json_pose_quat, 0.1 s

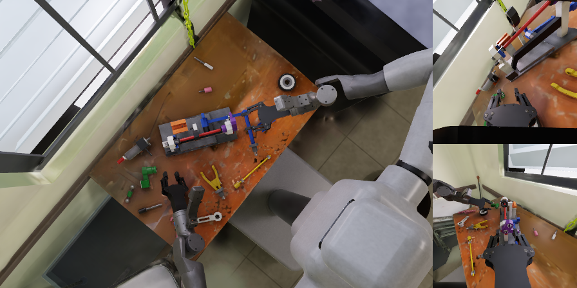R 376 -106 164, 56 78 -27, 81 -58 -1, 39. L 463 186 67, 76 -50 -41, -64 -51 -57, 37. Camera 368 78 1330, 3 -6 -100, -78 -62 1
{"right": {"position": [0.376, -0.106, 0.164], "rotation": [0.278, -0.711, -0.363, -0.534], "gripper": 0.039}, "left": {"position": [0.463, 0.186, 0.067], "rotation": [0.026, -0.681, 0.493, -0.541], "gripper": 0.037}}

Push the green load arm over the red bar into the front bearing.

{"right": {"position": [0.376, -0.106, 0.163]}, "left": {"position": [0.475, 0.216, 0.063], "rotation": [-0.021, -0.725, 0.457, -0.515], "gripper": 0.042}}
